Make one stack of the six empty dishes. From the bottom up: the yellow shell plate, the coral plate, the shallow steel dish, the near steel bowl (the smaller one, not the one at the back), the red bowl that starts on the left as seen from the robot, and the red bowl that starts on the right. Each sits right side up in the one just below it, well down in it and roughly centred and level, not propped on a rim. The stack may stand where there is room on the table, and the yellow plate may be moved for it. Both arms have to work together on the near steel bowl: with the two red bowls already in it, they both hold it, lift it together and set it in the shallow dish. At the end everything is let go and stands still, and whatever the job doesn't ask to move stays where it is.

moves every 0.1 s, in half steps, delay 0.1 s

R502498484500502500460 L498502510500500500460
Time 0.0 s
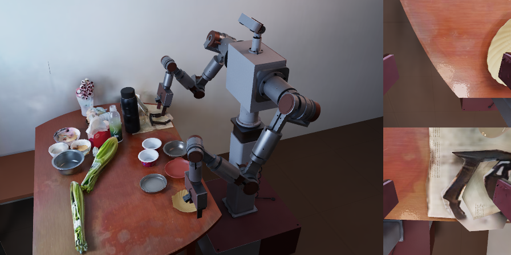C535 R443803737474596490464500593084e504791777 L497802531501600500466500594084e556779546

R500498470498506499460 L497504520502498501460
R499498444495522496462 L493506542509500503460
R501496422492540493477 L491508560515502505469
R505492400486552491492 L488510579521502508485
R505492387484562490500 L485512593527502508495
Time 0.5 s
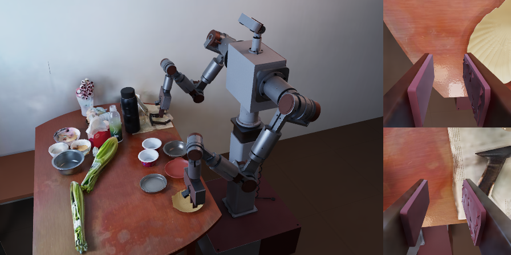C535 R445802719476597490492508599027e503791758 L494804544498599510468490594021e555781553

R505494387485564488500 L483512598533504510500
R506494391485564488500 L483512600534504512500
R506494391484566490500 L483514598533502510500e520518537
R506494389483566489500e521470401 L483514598533504510500e524518528
R508496390485560488500e515468418 L485514594530504511500
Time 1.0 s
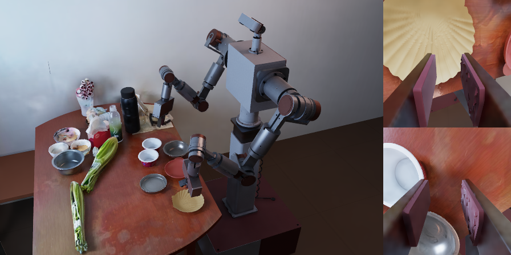C535 R447801689481598489556520580026e508786727 L489807572489591540475458587019e557785567

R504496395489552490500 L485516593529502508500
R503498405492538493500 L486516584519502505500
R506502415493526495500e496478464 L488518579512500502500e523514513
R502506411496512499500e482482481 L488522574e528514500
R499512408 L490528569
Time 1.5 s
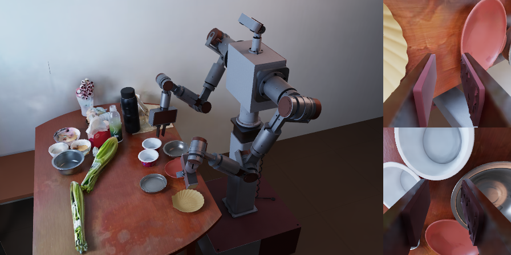C535 R448801663483598489580521556026e510779712 L484811595486582555480443580019e562788574

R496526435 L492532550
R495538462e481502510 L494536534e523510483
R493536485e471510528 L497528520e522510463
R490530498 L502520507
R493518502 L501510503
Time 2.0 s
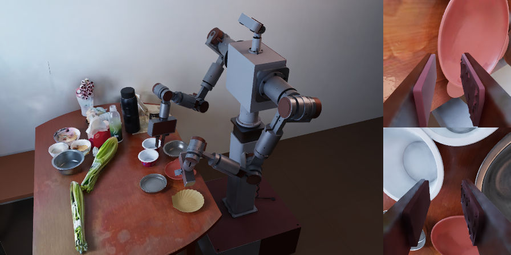C535 R448807652482598488580521557026e507777711 L482817605486582555480443580019e565790574

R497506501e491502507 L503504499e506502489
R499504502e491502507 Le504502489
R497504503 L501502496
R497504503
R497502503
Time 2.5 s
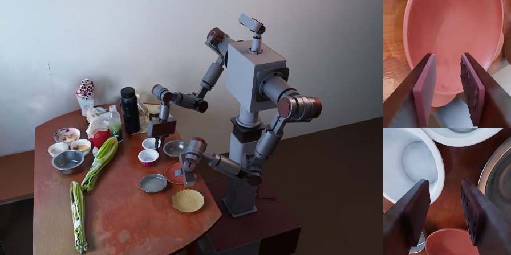C535 R447809652482598489580521557026e505778713 L483819605486582555479443580019e566790571

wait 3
R492516499 L502494484
R484534498501502498500 L502488465
R484546498 L501482445
R484550496e480512531 L501480432e498488435
R490534498e473510533 L498498459e503494450
R493516502 L496520488
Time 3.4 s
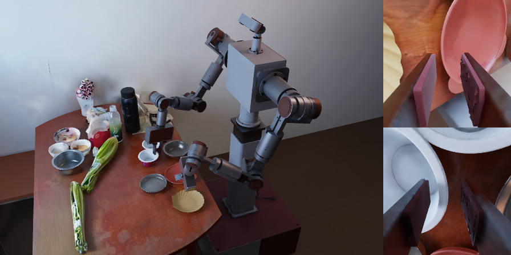C535 R444819652483598489581520556026e503779716 L483816593486582555479443580019e566789563

R498508499500500500473 L495524507
R500502500500500500473 L496524516
R500500500500500500490e486502514 L498514510
R500500500498500499490e486502514
R497500501499500502490
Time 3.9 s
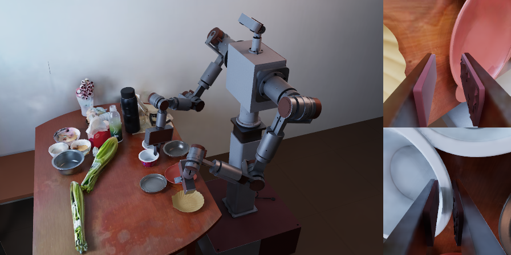C535 R443820651483598489580520556010e501779719 L482820594486582555478443579019e567790563

hold
hold
hold
hold
hold
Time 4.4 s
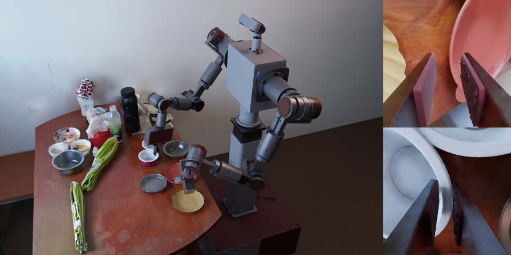C535 R443820652483598489580521556010e500780719 L482820594486582555478443579019e567790563

hold
R499498496 L499504504
R498498489 L498508506
R499482491 L495516513499502502500
R501464498e471488502 L492524521
R522458504500488500490e473496516 L495524519
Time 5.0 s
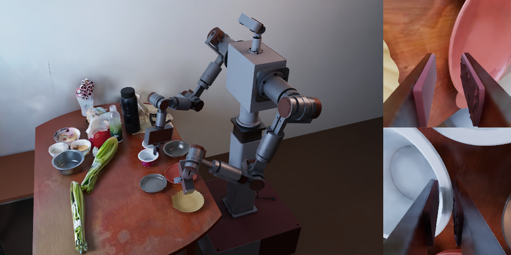C535 R443816650483598488581521555010e499779719 L481823597486582555480443580019e567790563

R542454509500476500490 L496522516e505502491
R571456528501458498490 L498518512e505500485
R591458544500442500490 L500512506
R588468562500440500490 L499506504
R580472574500442500490 L499504504
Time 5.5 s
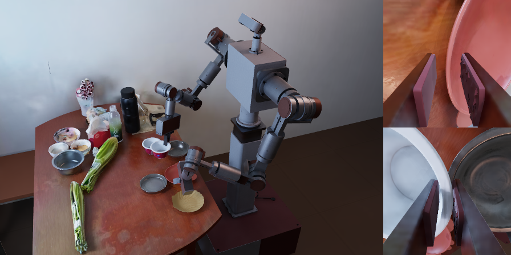C535 R462804659489598482549521585010e497782728 L480827600486582555480443580019e568791563

R559482572500454500490 L499504502500500500481
R543490569501466498490 L502502501500500500481
R529508562501484498490 L500500500500500500494e502498484
R519522554 L500500500500500500495e501498481
R511528529 L501502498498500499495
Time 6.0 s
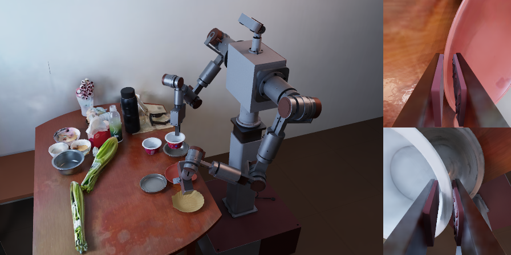C535 R473804677495598480526520595010e498788741 L480828601485582555480443580006e569790562

R502530507
R500518500
R500506500
hold
hold
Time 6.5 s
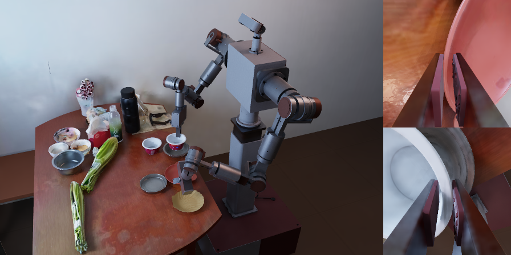C535 R474807678495598480526521594010e501790746 L480828600485582555480443580006e569790562

hold
R500506500 L502498501
R500512500499498502490 L506496502
R500524500501498504490 L504482501
R498532499 L502470501
R500532500 L505458474
R500528500 L513450447
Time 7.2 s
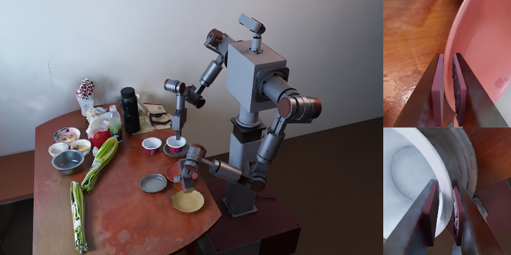C535 R474813677493598480524521595010e503791748 L481823599486583554480444580006e568790560

R500522500 L520456416
R500516500 L524464394
R500512500 L527472384501498498495
R500510500 L528476382
R500506500 L526484388
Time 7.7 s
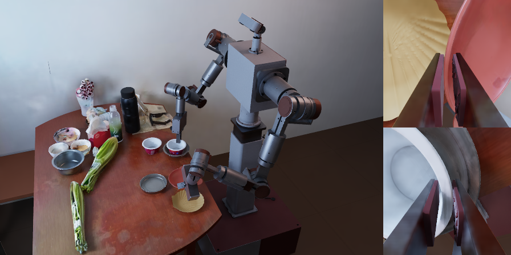C535 R473818677494598480524521595010e505792750 L487813574486582555479443580006e570786546

L524490394
L517508423
L510524448
L506526477
L502524494
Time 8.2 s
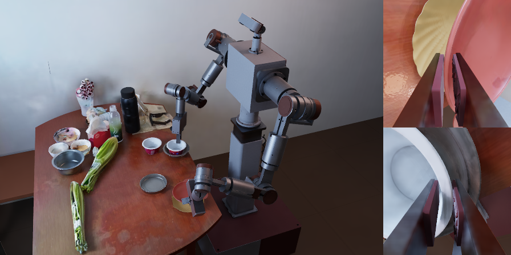C535 R473818677494598480524521595010e505793751 L492815553486583555479444580006e574782535

L500514500
hold
hold
hold
hold
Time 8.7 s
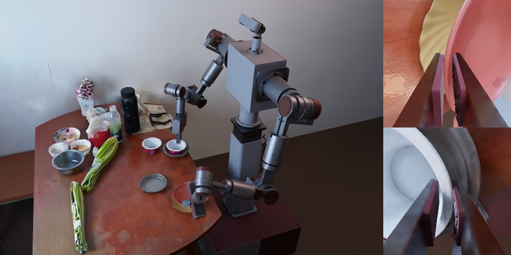C535 R474818677494598480524521595010e505793751 L493817553486583555479444580006e576783535

hold
hold
R502500501499500502514 L498504499
R501500503499500502508 L498508499
R501488503 L496512499496500501495
R501476504 L496516501494500500495
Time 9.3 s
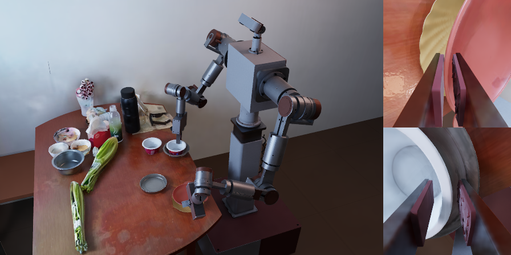C535 R474818678493598480524521595019e504792751 L492819553486583554479444580006e576783535

R495462509500500500507 L498514499
R489452513500500500507 L498512499
R449452522 L500512500
R415454529 L500512500
R399462531 L500508500
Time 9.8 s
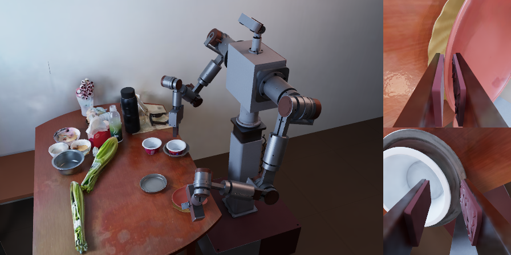C535 R463806682493598480524521595025e496788750 L492822552486584552479446581006e576783535

R393472531500502500500 L500506500
R403486526 L500504500
R416496520
R445520510
R473540499
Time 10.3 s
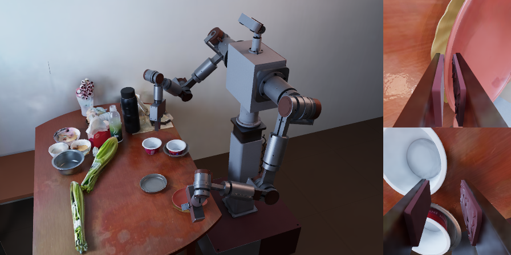C535 R440804688493598480525521595025e483782752 L492823553486584552478446581006e576783535

R491536497e518512498
R497526497e517510495
R501514496
R500504500
hold
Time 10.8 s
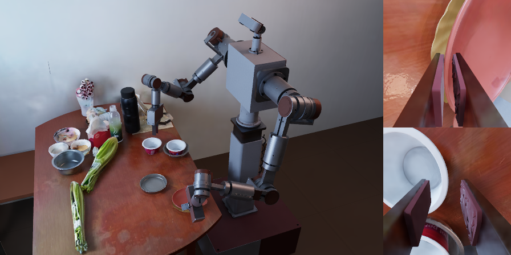C535 R439810687494598480525521595025e485783753 L492823553486584552479446581006e576783535

hold
R501508498 L500500500500500500514
R501514498 L500500500500500500508
R499522497 L503488492
R498530495501500498500 L504476484
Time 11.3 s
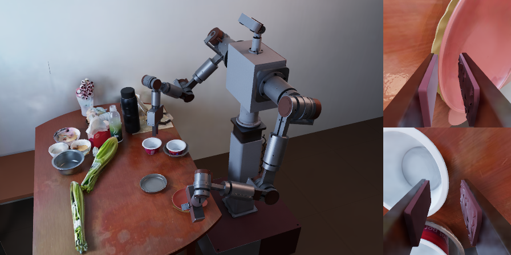C535 R439813687493598480525521595025e486784753 L492823552486584552479446581014e575783535

R498532495 L496468488498500499510
R498528495 L489464490498500499510
R499520496 L457466514492500499500
R501512498 L425470541484500496500
R500508500 L406476559479500494500
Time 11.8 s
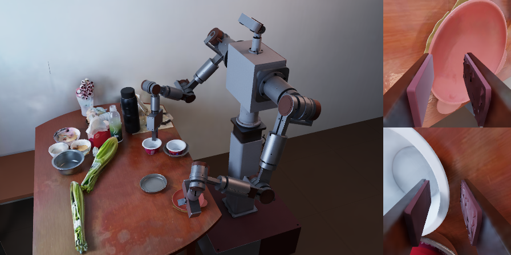C535 R438819685494598480525520595025e488785753 L486815553488587548478450584024e568779534

R501506498 L399480566476500496500
R500504500500500500474 L398484569476502496500
R500502500500500500474 L399488572479502494500
R500500500500500500490 L407494568486500497500
R500500500500500500490 L415500565492500499500
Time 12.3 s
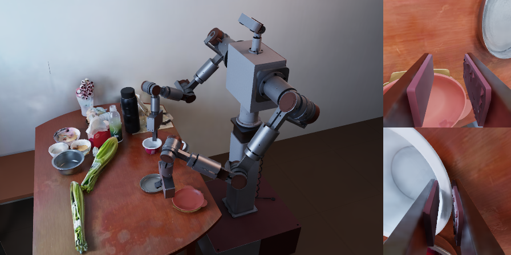C535 R438820685495598480525521595010e488785753 L459812571493595529476470592024e542769545

R500502500500500500490 L442520547
L466534534
L485534518
L494526511
L501514504
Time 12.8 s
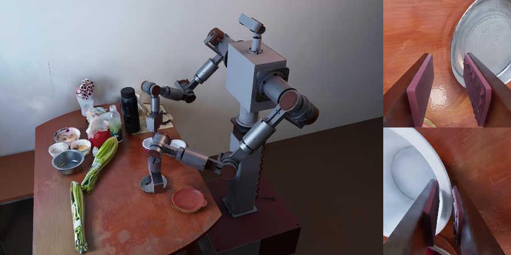C535 R438820685495598480525520595010e488785753 L448818580493596527475472593024e533763554

L501504503
hold
hold
R500482500 L499506502
R500464500 L499512504
R518438496499490502490 L499520508503500499500
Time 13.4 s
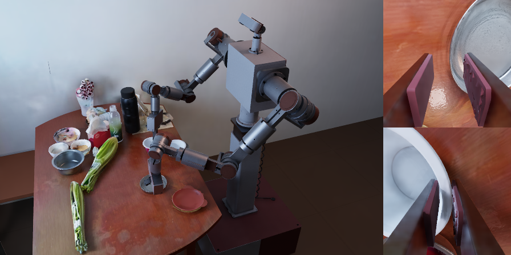C535 R438817685495598481525520595010e487784752 L448821581493596527475472593024e533764554

R537418492499480502490 L500528513
R566416483499470502490 L498530512
R589420477497462501490 L498528510e502500494
R594446477498466499490 L500520506e502498488
R593470479500474500490 L499512502
